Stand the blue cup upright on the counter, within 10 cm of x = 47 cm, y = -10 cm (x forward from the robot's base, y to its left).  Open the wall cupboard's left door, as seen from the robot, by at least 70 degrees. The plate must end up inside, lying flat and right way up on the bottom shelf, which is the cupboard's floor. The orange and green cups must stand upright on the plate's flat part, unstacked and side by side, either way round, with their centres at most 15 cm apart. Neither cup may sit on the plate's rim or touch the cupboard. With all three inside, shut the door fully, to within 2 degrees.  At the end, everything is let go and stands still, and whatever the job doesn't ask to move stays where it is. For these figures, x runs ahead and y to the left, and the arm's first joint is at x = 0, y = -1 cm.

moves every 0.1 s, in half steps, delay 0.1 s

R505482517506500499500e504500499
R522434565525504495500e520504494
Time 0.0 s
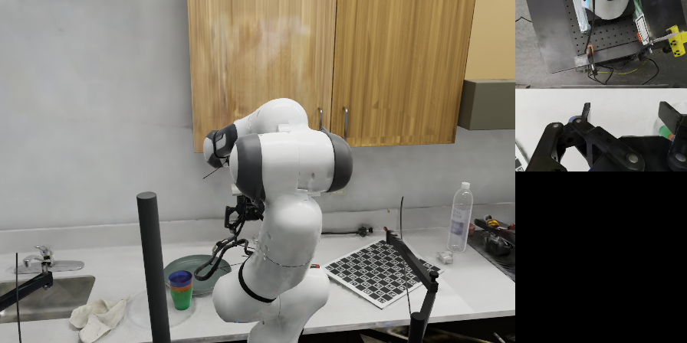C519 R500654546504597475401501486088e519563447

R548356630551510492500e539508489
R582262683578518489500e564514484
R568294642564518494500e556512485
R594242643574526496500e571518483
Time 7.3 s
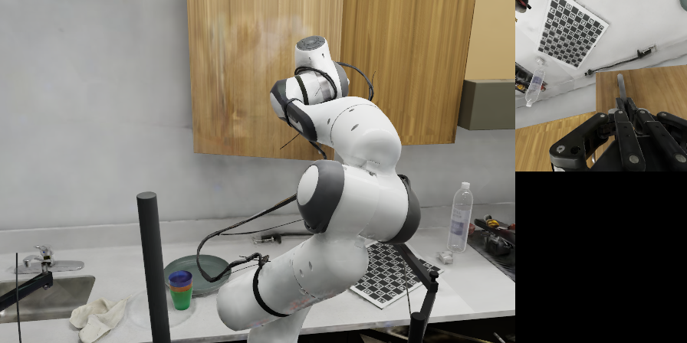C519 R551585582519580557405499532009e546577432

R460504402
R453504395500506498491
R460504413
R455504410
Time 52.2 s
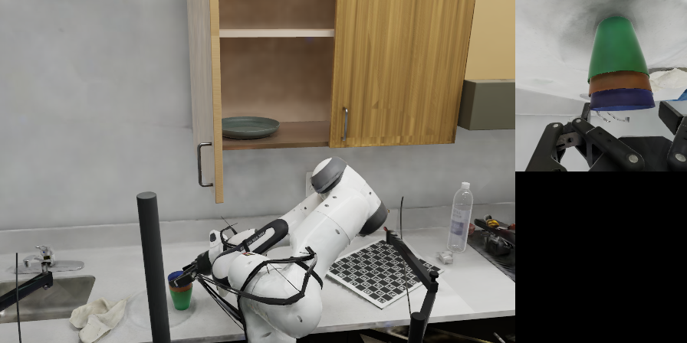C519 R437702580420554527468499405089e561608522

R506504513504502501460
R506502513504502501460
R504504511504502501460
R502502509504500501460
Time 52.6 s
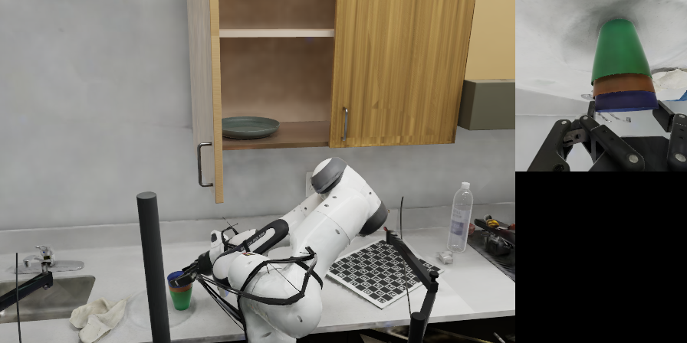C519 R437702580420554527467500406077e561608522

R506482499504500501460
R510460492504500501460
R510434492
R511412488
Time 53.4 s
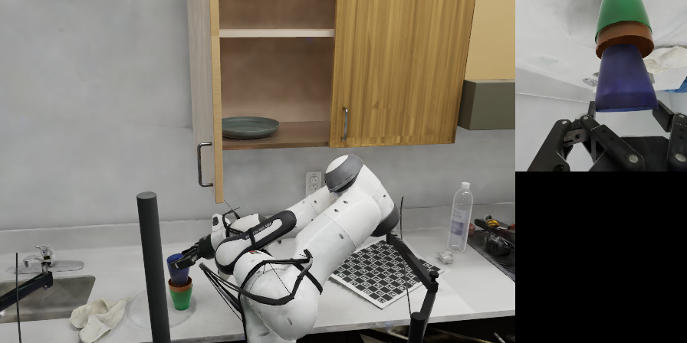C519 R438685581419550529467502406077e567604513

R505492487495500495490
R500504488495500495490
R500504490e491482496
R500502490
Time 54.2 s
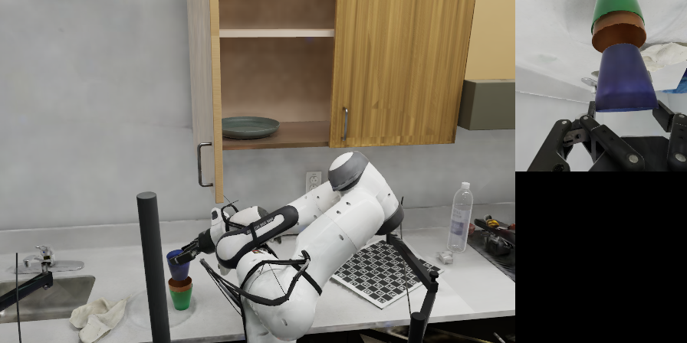C519 R438682580420553528468501405077e568601509

hold
hold
hold
hold
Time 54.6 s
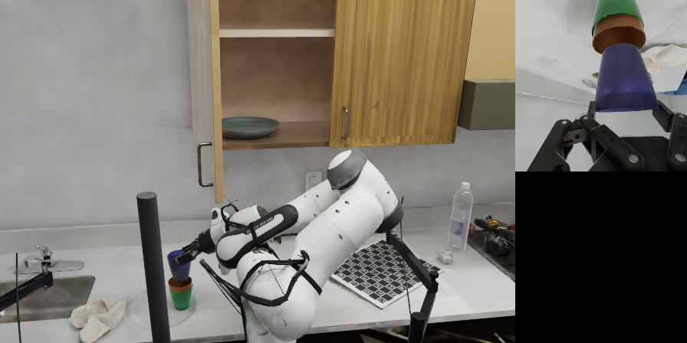C519 R439682580420553528467501405077e568600509

hold
R526502515500508502490
R551504528500514502490
R576508539502520502490
R565508533502516500490
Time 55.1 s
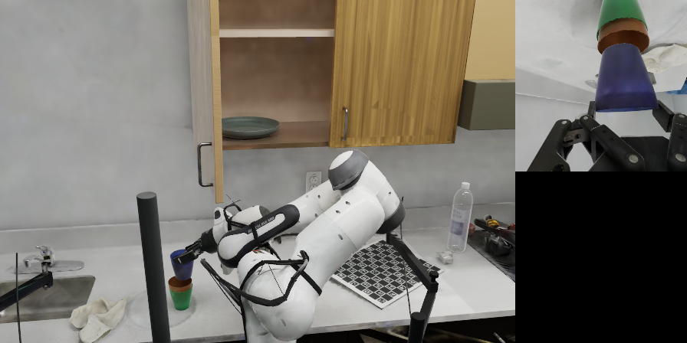C519 R442683582421554531464500407077e569600507

R570514528502516500490
R572520526504516501490
R582526530504518501490
R567522523504514501490
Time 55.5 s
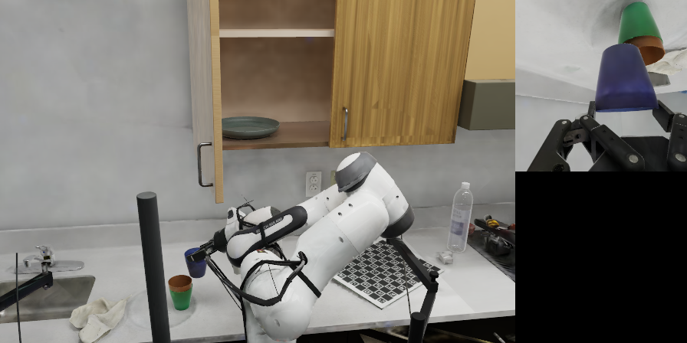C519 R453684587425554537456499410077e572600502

R569524522506514501490
R571526522506514501490
R580530526508516502490
R563524521508512500490
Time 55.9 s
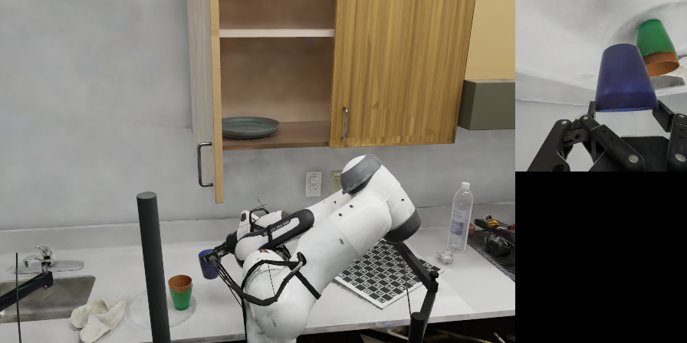C519 R464688591428554543448498415077e574600499

R567526523508512500490
R569530524508512500490
R580536530508514500490
R566530527508510500490
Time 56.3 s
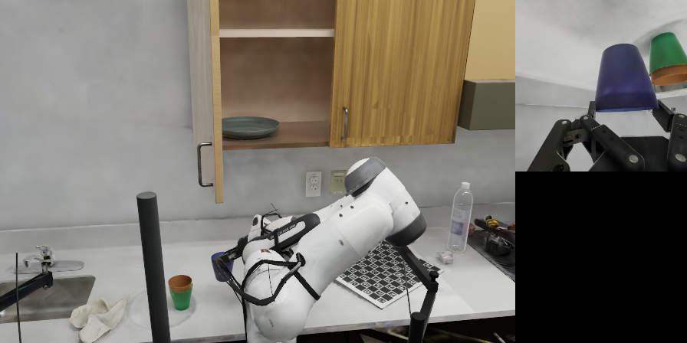C519 R474692593432555549441498419077e576601496

R568530530508510500490
R569532534510510502490
R576536537510512502490
R559530532509510504490e527548499
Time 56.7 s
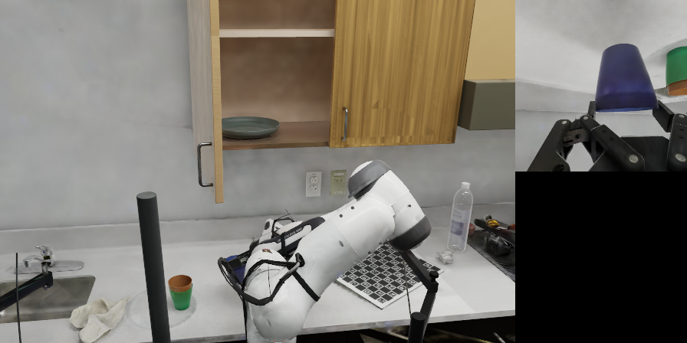C519 R485696596437556553435499424077e578602493

R551534532509508504490
R542538533509508504490
R538540534509508506490
R532538535507508505490
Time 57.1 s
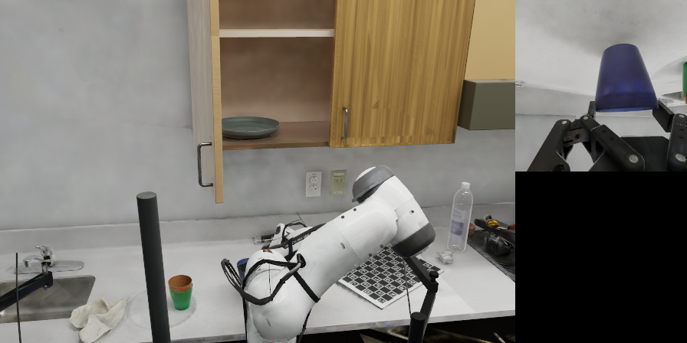C519 R495701599440556557431500428077e580605492

R522536531507506505490
R513528527509502504490
R504528519509500504490
R497528514510498502490
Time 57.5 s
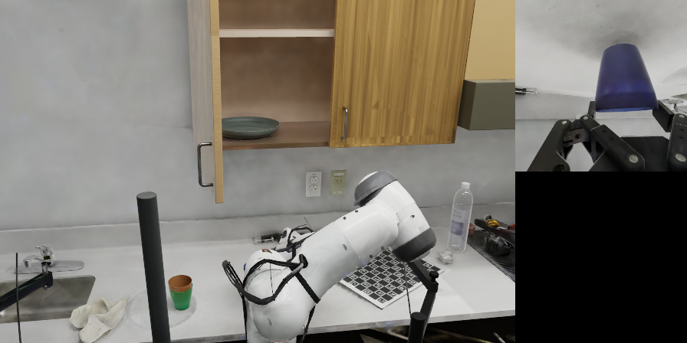C519 R500705602442556560428499431077e581609493

R494530509510498502490
R493532507508496502490
R493532505508496502490
R493530505510496500490
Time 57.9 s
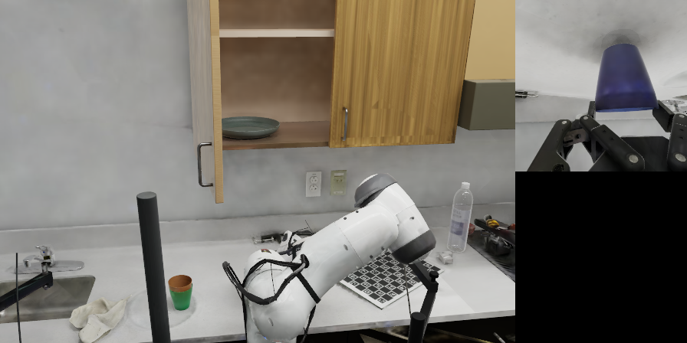C519 R500707602442555560427498431077e582610494

R495526505510496500490
R493522507510496500490
R492516509508496502490
R494514511508498502490
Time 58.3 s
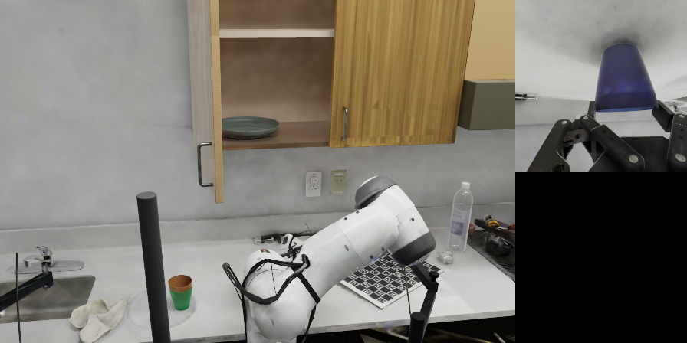C519 R500709601442555560427499431077e582612495

R494514511508498500490
R494512509508498500490
R492512509508496500490e506528509
R495508507506498501490e507526504
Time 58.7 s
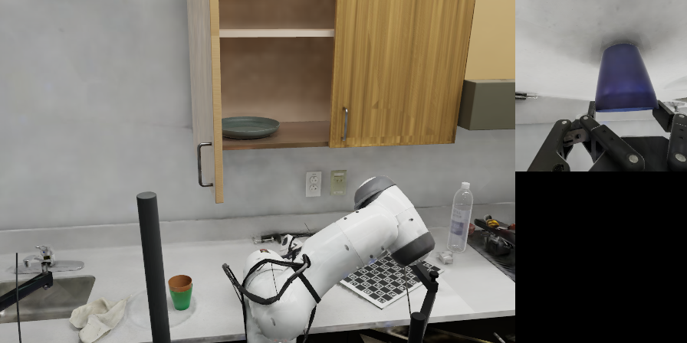C519 R500710602442554561428500431077e582613496

R499504506
hold
hold
R505502497
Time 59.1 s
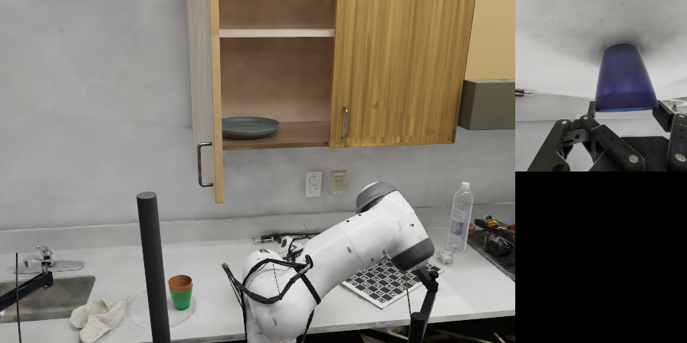C519 R499711603441552562428501430077e583616497

R505502495
R505502495
R505502495
R503502495
R503502495
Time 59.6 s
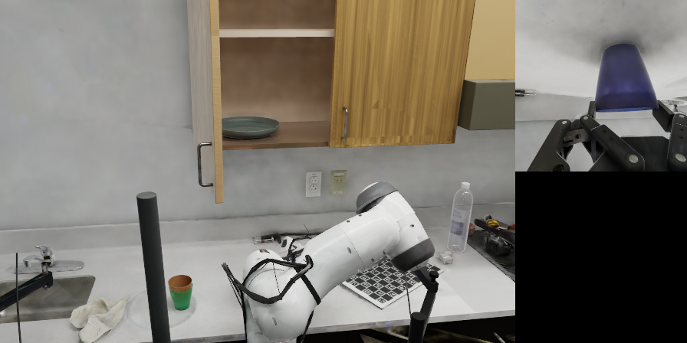C519 R499711603441552562428501431077e583616497

R503502495
R501500494
R501500494
R499502494
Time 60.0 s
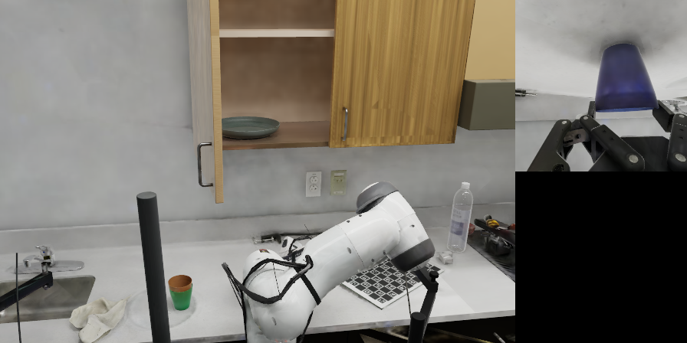C519 R499711603441552562428501431077e583616496

R499502496
R499502496
R499502496
R499500496498498500514
R499500496498498500512
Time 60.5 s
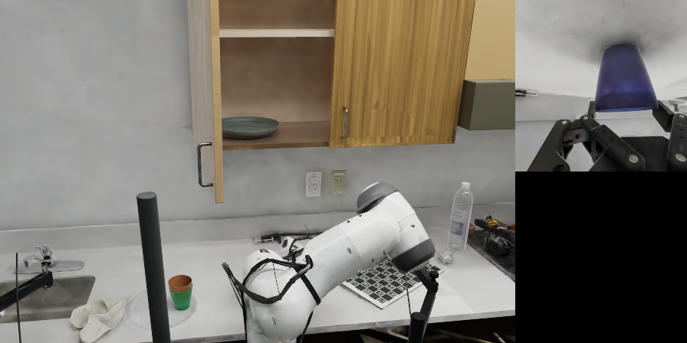C519 R499711603441552562428501431077e583616496

R499498496498498500512
R498494500500500500506
R480448500504498501500
R462406499506494501500
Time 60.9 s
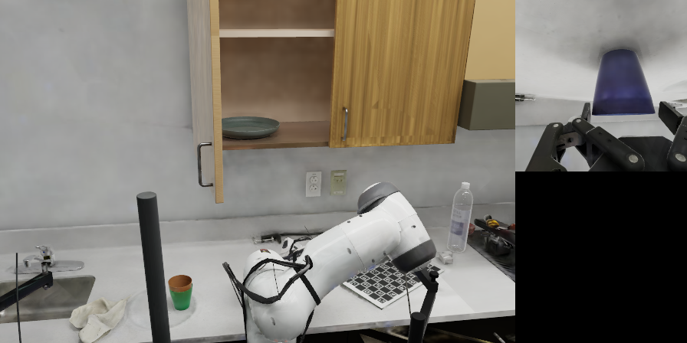C519 R499712601441554560429500430088e583615495

R436404492507488504500
R422422483505486505500
R413446477503484507500
R428464484503488507500
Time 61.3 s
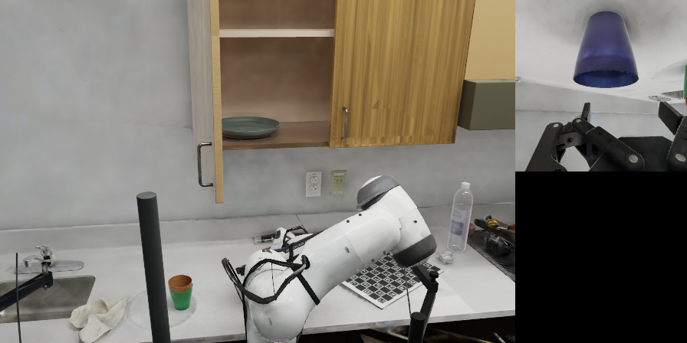C519 R491702599437552558434503425088e582611493

R423468487503488507500
R417470486505486507500
R405468483505482507500
R423470489505486507500
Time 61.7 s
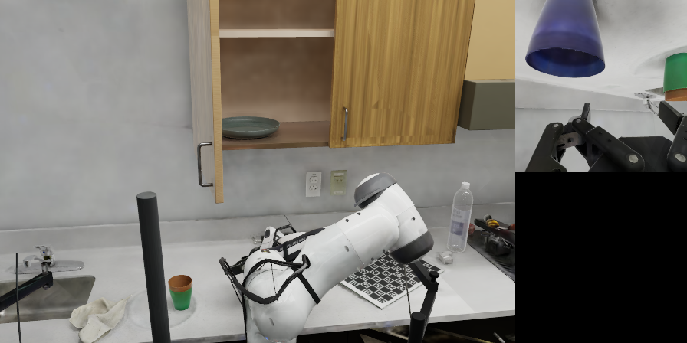C519 R480700595432551552440501420088e581611496

R421470486507484507500
R418470484505484507500
R408468480507480507500
R421470486507484507500
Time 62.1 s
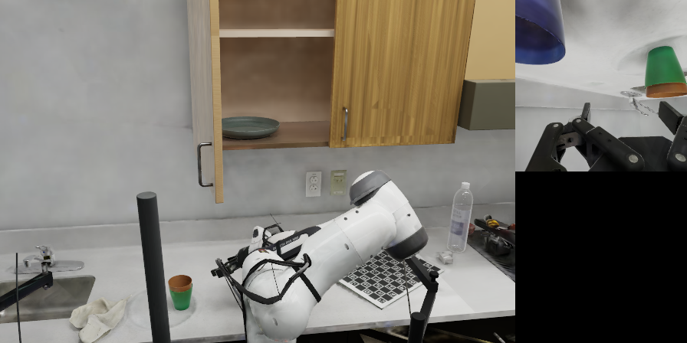C519 R470698590427551546447501415088e579610500

R417472486507484507500
R414474483504482509500
R408474480504480509500
R419474486504484509500
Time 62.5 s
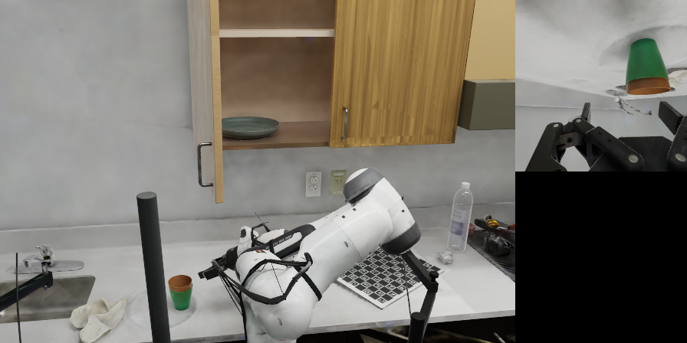C519 R459697585423551539456501410088e577610505

R431484490506486511500
R440494496506490511500
R447498500506492511500e495544538
R455504503506492511500
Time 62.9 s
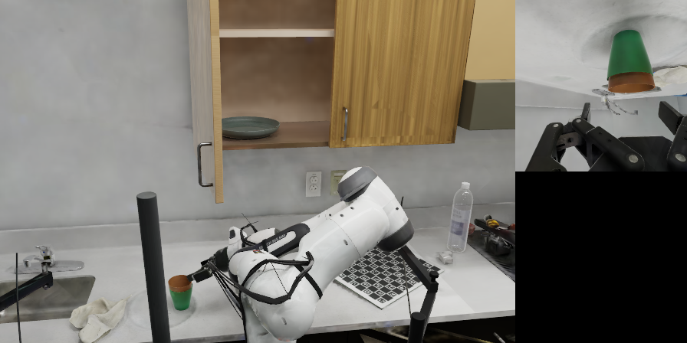C519 R450698581420551532463501407088e574611509

R461502511506496511500
R466502516504498511500e496544532
R468502518504498511500
R468500518504498509500
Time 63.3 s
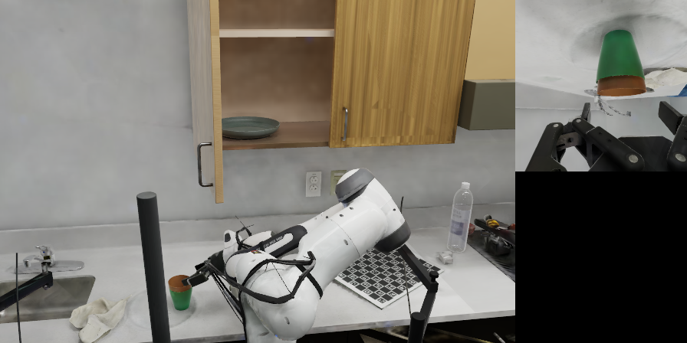C519 R446700578419550529466500406088e573613512

R468498518506498509500
R470498517506498509500
R474496519506500509500
R479492522506500511500
